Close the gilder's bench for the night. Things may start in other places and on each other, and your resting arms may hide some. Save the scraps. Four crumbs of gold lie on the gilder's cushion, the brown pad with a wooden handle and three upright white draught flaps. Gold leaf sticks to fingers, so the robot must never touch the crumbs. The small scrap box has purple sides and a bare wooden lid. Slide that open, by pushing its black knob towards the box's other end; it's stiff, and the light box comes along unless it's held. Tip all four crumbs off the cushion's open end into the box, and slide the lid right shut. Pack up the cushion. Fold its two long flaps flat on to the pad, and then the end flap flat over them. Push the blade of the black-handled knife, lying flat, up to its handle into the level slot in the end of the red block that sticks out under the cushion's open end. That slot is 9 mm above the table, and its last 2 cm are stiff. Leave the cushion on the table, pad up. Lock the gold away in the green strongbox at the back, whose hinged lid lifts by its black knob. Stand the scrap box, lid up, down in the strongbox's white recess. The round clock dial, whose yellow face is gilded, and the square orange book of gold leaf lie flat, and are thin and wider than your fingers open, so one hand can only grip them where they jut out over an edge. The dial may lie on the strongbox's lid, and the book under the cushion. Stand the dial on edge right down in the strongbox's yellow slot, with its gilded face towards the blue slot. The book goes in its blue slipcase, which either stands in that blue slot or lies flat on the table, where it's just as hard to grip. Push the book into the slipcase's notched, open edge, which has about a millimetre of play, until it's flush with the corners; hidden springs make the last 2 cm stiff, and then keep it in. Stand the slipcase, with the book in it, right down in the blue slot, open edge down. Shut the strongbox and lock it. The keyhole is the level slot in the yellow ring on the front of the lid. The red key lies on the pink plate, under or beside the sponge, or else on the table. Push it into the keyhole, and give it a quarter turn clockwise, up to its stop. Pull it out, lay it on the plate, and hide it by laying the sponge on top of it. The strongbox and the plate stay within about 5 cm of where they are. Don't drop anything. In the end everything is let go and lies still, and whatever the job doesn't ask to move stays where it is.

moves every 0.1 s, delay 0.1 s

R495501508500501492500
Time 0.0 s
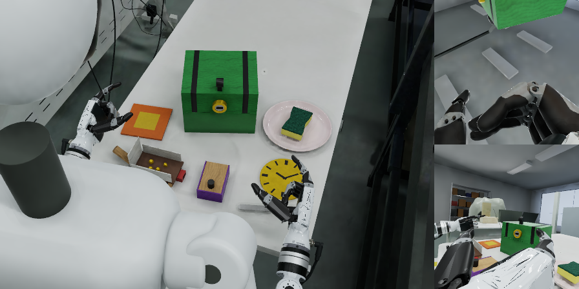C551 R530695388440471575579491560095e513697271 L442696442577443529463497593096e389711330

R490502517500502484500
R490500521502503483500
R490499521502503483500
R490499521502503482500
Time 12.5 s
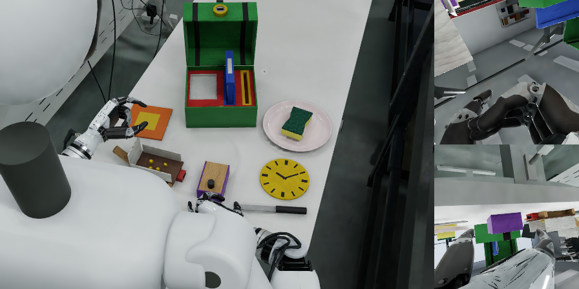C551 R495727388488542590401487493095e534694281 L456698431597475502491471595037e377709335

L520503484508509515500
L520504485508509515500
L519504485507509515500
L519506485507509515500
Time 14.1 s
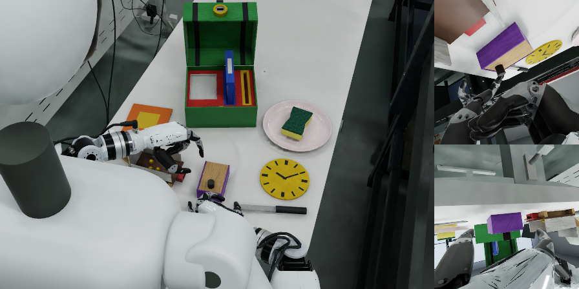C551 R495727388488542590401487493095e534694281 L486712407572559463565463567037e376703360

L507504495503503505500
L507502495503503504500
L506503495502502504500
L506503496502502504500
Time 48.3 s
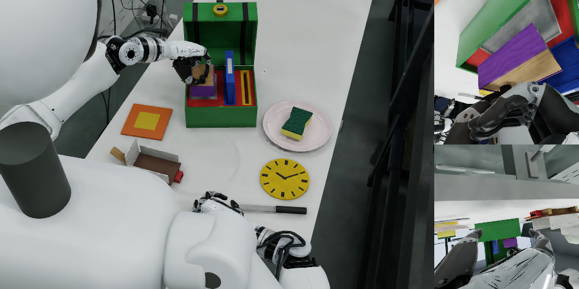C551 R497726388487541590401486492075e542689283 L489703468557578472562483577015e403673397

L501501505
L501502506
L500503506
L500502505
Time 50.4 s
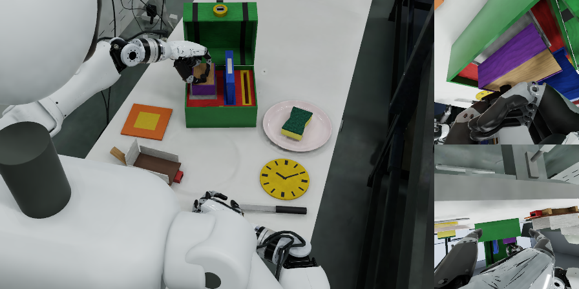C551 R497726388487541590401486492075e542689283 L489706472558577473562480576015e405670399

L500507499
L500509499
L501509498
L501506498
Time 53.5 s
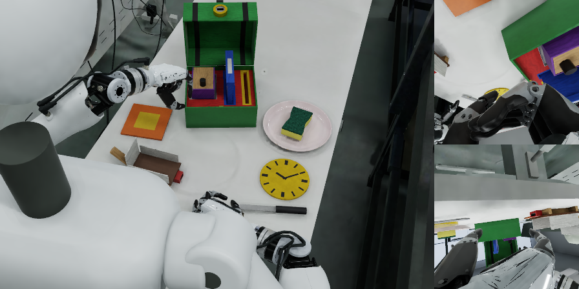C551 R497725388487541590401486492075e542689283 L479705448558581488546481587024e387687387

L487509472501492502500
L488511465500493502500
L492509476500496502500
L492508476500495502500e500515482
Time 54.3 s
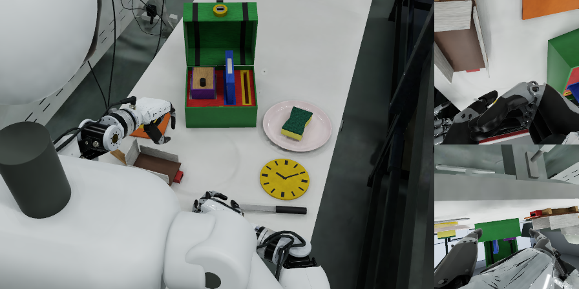C551 R497725388487541590401486492075e542689283 L470711427554584501529481594024e384697375

L493506482500496501500e506518473
L495507480499496500500
L496504485500497500500
L498504487499498500500e507512477
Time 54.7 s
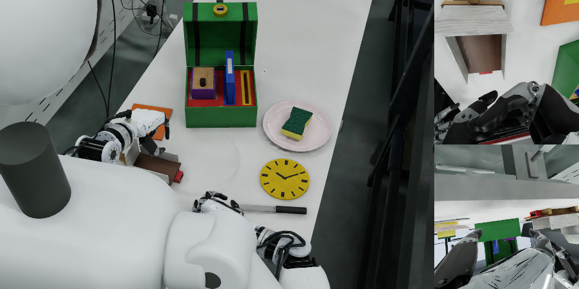C551 R497725388487541590401486492075e542689283 L467713421553585505524480595024e385702367

L498503490499498500500e510514473
L498504490
L497502492500498500500
L497502493e509509477
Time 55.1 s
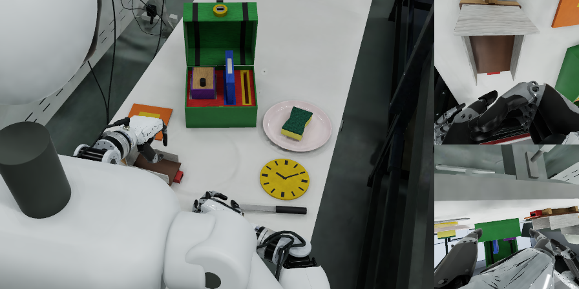C551 R497725388487541590401486492075e542689283 L466714417552585506521480596024e388706359

L499502491500499500500e512510471
L499502493
L500501497
Le504502494
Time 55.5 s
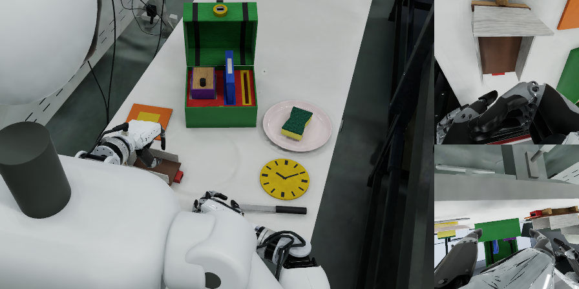C551 R497725388487541590401486492075e542689283 L465714415552585507520480596024e390708352

Le504502495
hold
hold
hold
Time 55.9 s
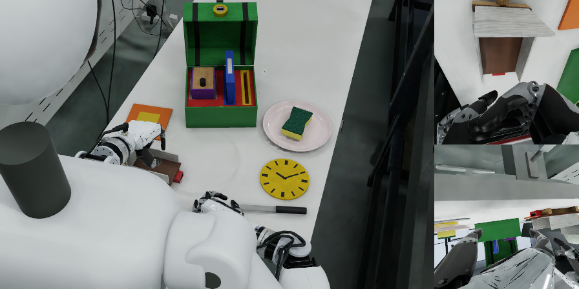C551 R497725388487541590401486492075e542689283 L465715415552585507520480596024e391709351

hold
hold
L500500500500500500540
L500500500500500500540
L500500500500499500540
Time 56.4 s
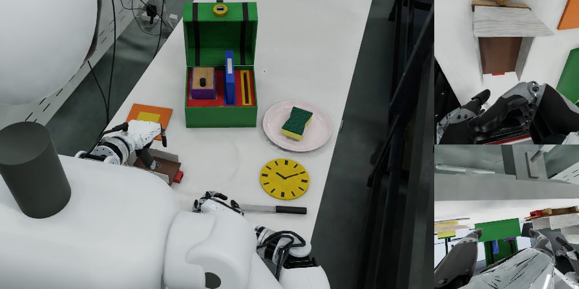C551 R497725388487541590401486492075e542689283 L465714415552585507520480596044e391709351

L500500500500499500525
L500501499499500500511
hold
hold
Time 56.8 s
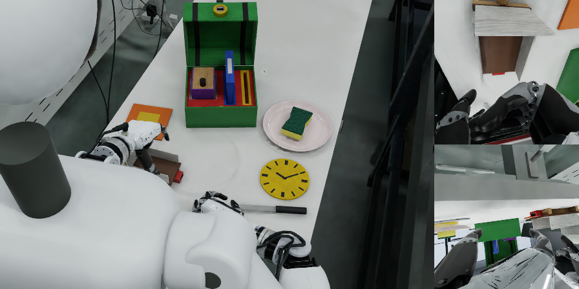C551 R497725388487541590401486492075e542689283 L465714415552585507519480596081e391709351

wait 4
L500508501497502501500
L500515501494503502500
L499514502495503502500e502501497
L500511501496503501500e503502494
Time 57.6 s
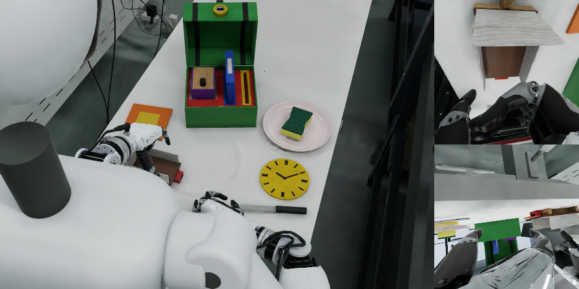C551 R497725388487541590401486492076e542689283 L465718415550586501522486596081e391708352

L501511499496502501500
L500509499496501501500
L501507500497502501500
L501507501497502501500
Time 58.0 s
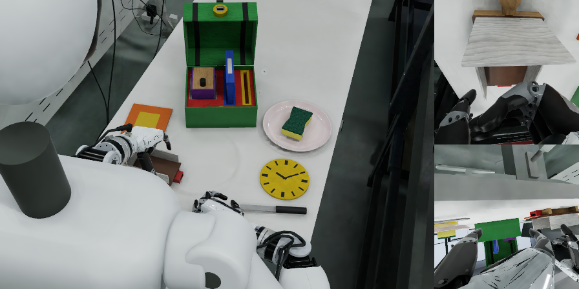C551 R497725388487541590401486492076e542689283 L465722415549587495525491596082e391709351

L500507501497501501500
L499506501498501501500
L500504500
hold
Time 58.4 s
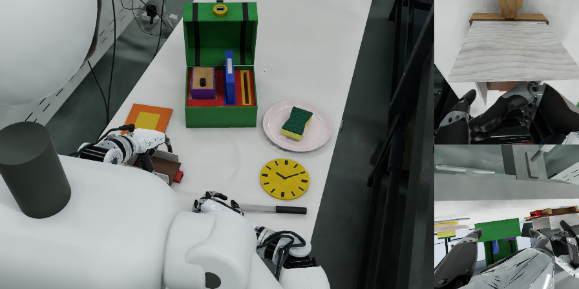C551 R497725388487541590401486492076e542689283 L465725415548587491527495596082e391708352

hold
hold
L500500500500500500460
L500500500500500500460
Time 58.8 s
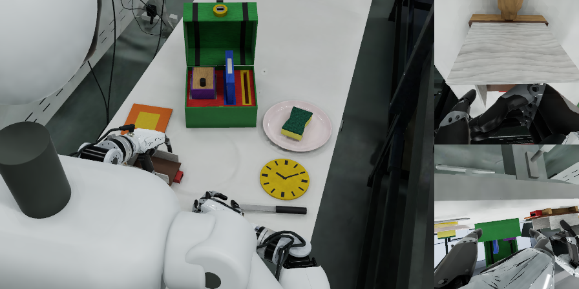C551 R497725388487541590401486492076e542689283 L465725415548587491527495596073e391708352

L500500500500501500462
L500500500500500500480
L500500501500500500494
hold
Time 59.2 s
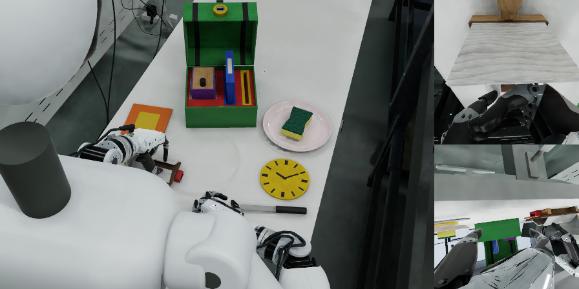C551 R497725388487541590401486492076e542689283 L465725415548587491528495596023e391708352

hold
hold
hold
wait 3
L500507499498501500500
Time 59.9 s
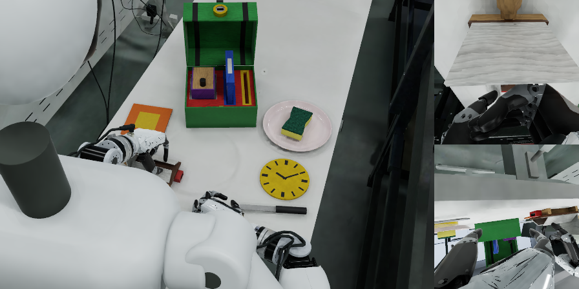C551 R497725388487541590401486492076e542689283 L465725415548587490528496596023e391708352

L500514499495503501500
L499514500496502502500
L498509502
L499506500
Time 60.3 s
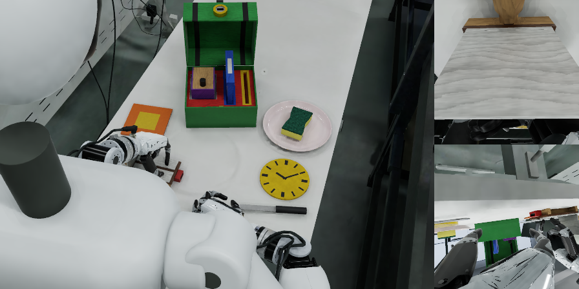C551 R497725388487541590401486492076e542689283 L466729415547587486530499595023e390708353

L498505498
L496494498502497498500
L495484499506495496500
L494470500510493493500
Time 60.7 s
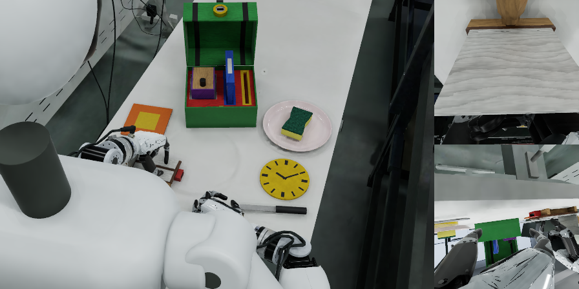C551 R497725388487541590401486492076e542689283 L465728415548587488529498596023e390708352

L493463500511492491500
L484469502507494491500
L475477505504496491500
L466487510501497491500e479500482
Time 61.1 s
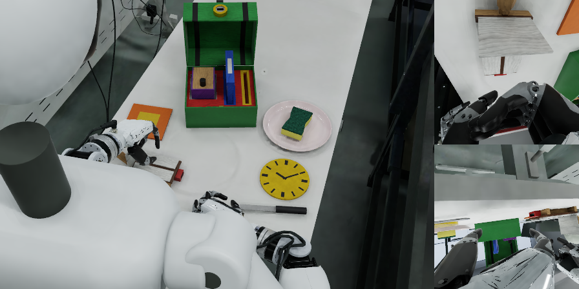C551 R497725388487541590401486492076e542689283 L460713416560580505517481597023e387709346

L464494510498498492500e477499481
L469498508498498494500
L470501509498499495500
L467505509497500494500
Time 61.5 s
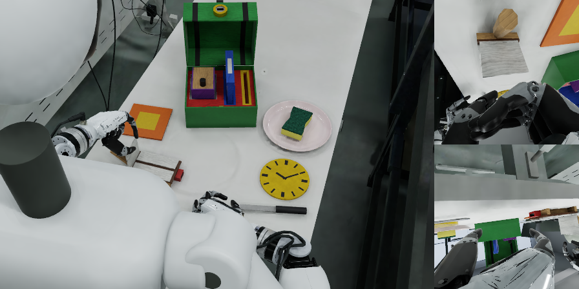C551 R497725388487541590401486492076e542689283 L448710420569572505514480597023e378708341

L476515507497501497500
L488525502496502501500
L504522497496502501500
L513516495497502501500
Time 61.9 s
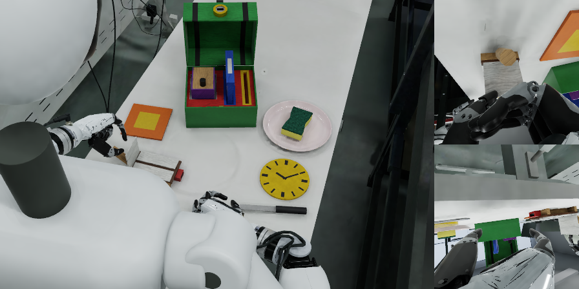C551 R497725388487541590401486492076e542689283 L441716422572570500515484598023e372707338

L523510491497503501500
L527506491497504501500
L518503494498503500500
L513507496498502501500
